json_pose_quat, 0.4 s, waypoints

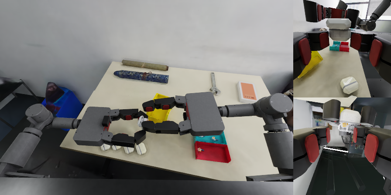R 475 16 951, 1 99 -13, -100 0 -7, 79. L 451 15 899, -5 -100 -1, -100 5 0, 34. Base. Camera 138 0 1439, 67 2 -74, 2 -100 -1
{"right": {"position": [0.475, 0.016, 0.951], "rotation": [0.484, -0.550, 0.514, 0.446], "gripper": 0.079}, "left": {"position": [0.451, 0.015, 0.899], "rotation": [0.511, 0.487, -0.516, 0.485], "gripper": 0.034}, "base": [0.000, 0.000, 0.000]}

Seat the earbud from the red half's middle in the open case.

{"right": {"position": [0.475, 0.010, 0.955], "rotation": [0.463, -0.521, 0.537, 0.475], "gripper": 0.106}, "left": {"gripper": 0.024}}
